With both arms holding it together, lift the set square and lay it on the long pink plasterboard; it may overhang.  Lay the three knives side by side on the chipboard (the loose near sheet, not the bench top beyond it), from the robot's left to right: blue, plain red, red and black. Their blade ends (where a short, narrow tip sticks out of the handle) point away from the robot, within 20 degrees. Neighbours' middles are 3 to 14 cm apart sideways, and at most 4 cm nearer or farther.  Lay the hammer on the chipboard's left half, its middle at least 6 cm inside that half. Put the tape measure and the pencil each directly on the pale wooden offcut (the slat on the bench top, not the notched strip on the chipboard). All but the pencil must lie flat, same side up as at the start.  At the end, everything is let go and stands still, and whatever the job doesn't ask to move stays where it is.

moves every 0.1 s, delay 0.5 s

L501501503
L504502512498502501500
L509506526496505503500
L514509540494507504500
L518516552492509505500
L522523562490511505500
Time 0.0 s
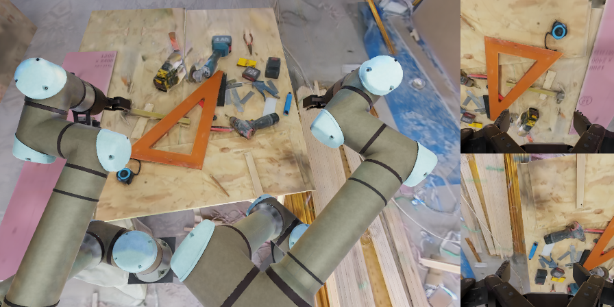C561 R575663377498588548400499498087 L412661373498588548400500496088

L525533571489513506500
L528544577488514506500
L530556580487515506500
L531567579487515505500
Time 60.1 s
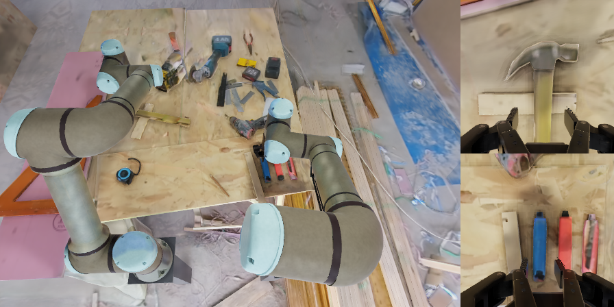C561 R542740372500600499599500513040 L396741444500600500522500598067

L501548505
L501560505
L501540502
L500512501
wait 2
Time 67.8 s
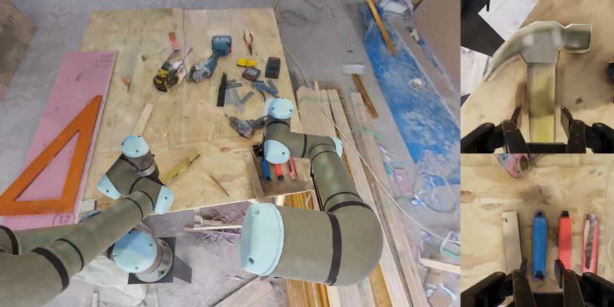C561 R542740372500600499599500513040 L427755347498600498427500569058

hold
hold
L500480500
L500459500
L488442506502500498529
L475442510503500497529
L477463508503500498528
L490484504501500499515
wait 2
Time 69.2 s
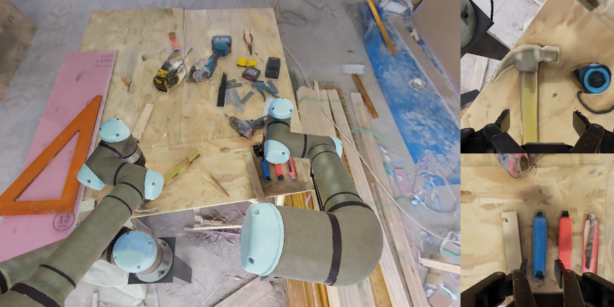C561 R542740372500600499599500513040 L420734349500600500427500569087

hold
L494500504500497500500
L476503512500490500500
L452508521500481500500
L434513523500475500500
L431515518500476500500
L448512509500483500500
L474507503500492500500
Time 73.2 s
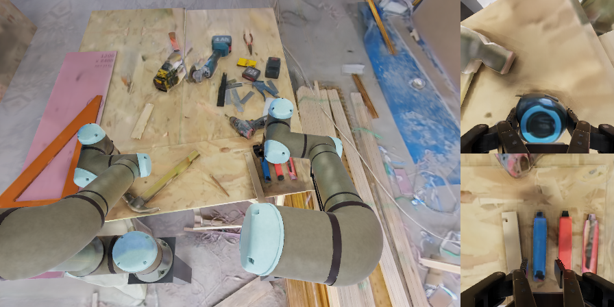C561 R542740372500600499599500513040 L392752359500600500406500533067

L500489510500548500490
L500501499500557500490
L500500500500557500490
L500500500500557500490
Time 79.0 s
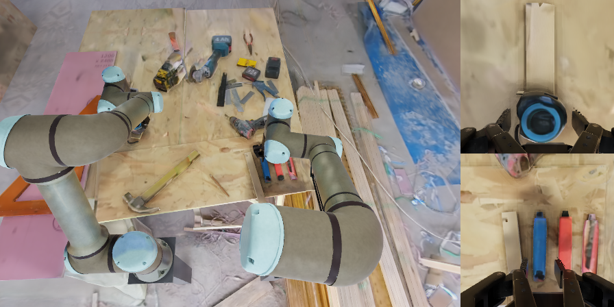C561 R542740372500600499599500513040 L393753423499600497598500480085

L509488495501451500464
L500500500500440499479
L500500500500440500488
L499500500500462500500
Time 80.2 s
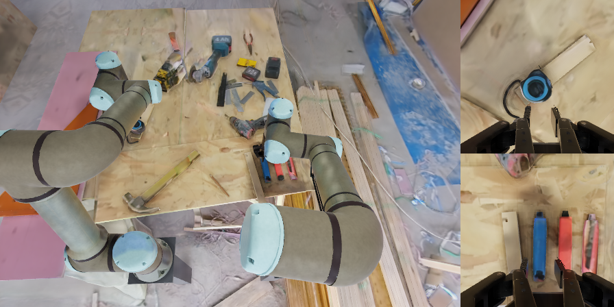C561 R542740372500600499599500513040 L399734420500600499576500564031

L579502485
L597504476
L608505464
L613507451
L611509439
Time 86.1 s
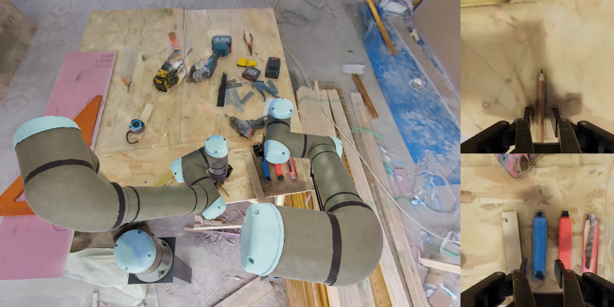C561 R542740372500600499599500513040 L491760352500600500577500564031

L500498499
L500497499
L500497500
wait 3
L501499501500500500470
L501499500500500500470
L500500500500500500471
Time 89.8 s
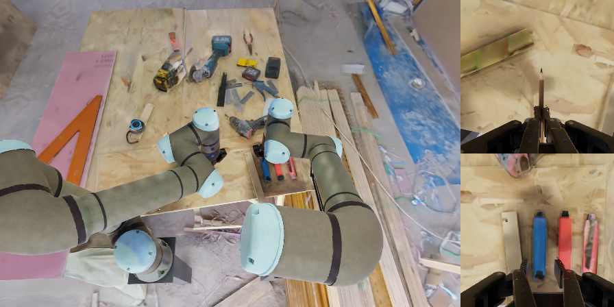C561 R542740372500600499599500513040 L484734362500600500592500540006

L413512602500503500495
L398517595
L388522583499502500495
L385525569499502500495
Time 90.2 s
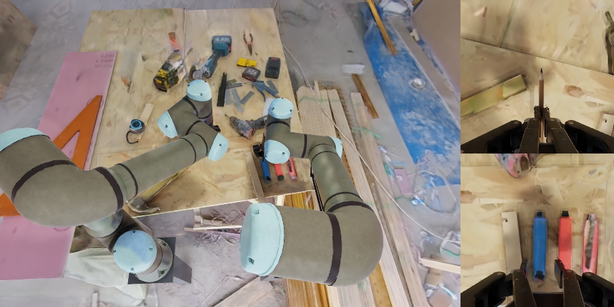C561 R542740372500600499599500513040 L476732390500600500592500538006

L388526553
L400524538500502500495
L421520524
L450513513
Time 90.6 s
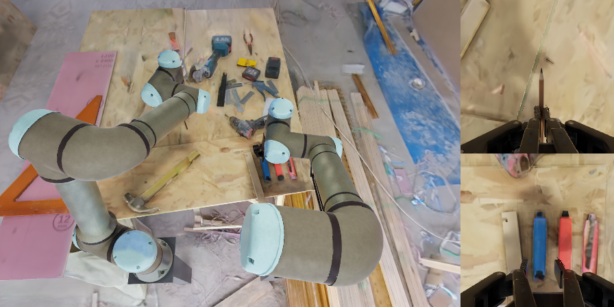C561 R542740372500600499599500513040 L445736427500600500594500535006

L478506505
L494502501
hold
hold
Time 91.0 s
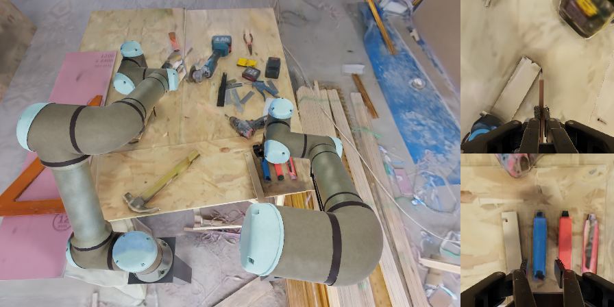C561 R542740372500600499599500513040 L408745447500600499594500533006

hold
hold
hold
L500511500
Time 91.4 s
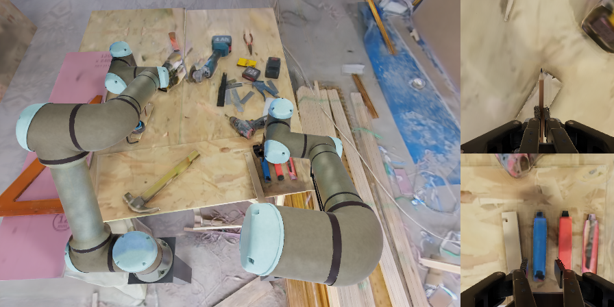C561 R542740372500600499599500513040 L399747449500600499594500533006

L500530500
L500538499
L500525499
L500508499
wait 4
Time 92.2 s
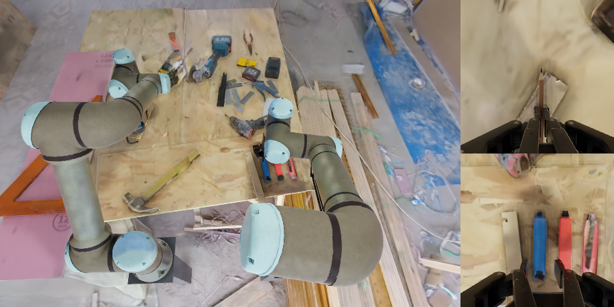C561 R542740372500600499599500513040 L399756449500600499594500533006

hold
hold
hold
L500501500
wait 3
L500501500
hold
L500501500
L500501500
hold
hold
L500501500
hold
hold
L500501500
hold
hold
L500501500
hold
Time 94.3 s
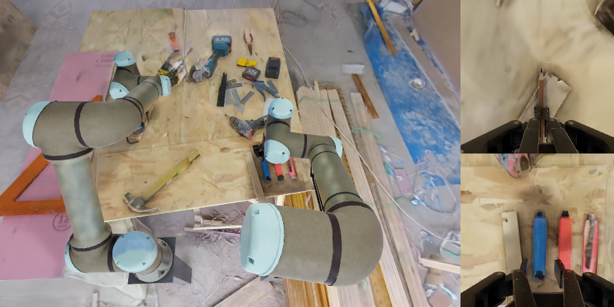C561 R542740372500600499599500513040 L399758449500600499594500533006

hold
L500500500
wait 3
L500500500500500500514
L500500500500500500512
L500479500500500500512
L500458500
L500440501
L500440502
L500461501
L500482501
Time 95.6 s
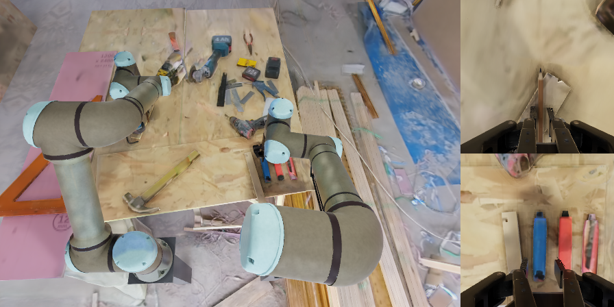C561 R542740372500600499599500513040 L399758449500600499594500533018

L500497500
L500497501
L500497501
L500498501
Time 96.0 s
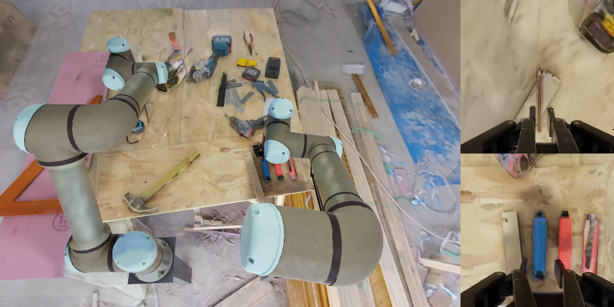C561 R542740372500600499599500513040 L399740449500600499594500533018

hold
hold
hold
hold
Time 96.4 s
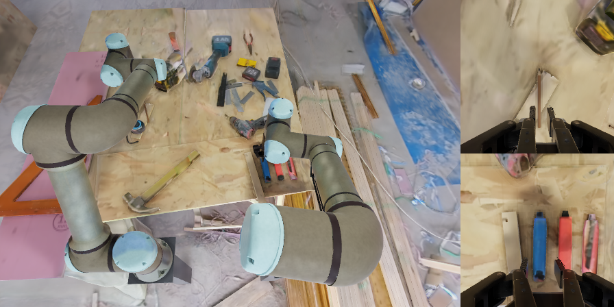C561 R542740372500600499599500513040 L399738449500600499594500533018

hold
hold
hold
hold
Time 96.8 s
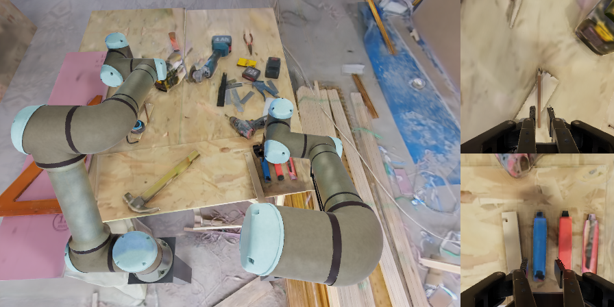C561 R542740372500600499599500513040 L399738449500600499594500533018

hold
hold
hold
hold
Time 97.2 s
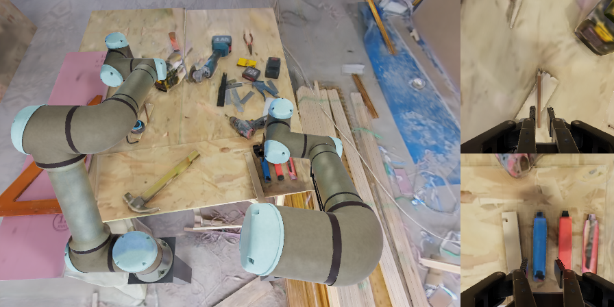C561 R542740372500600499599500513040 L399738449500600499594500533018

done
